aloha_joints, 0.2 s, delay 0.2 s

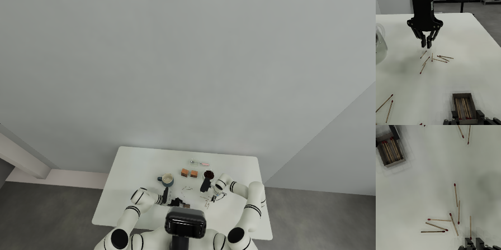R joints 53 82 -157 -76 74 55 -13, 304 -236 26, 0 0 -100, 90 -43 0, 10. L joints -67 -122 -98 35 75 -68 158, 251 -17 16, -6 -78 -62, -100 8 1, 31. Camera -43 -13 1319, 62 -3 -79, -1 -100 3
[-1.164, -2.121, -1.706, 0.613, 1.309, -1.182, 2.755, 0.51, 0.918, 1.424, -2.745, -1.326, 1.284, 0.959, -0.221, 0.16]

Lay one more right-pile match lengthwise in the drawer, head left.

[-1.164, -2.121, -1.706, 0.613, 1.309, -1.182, 2.755, 0.48, 0.944, 1.478, -2.746, -1.263, 1.284, 0.963, -0.222, 0.18]
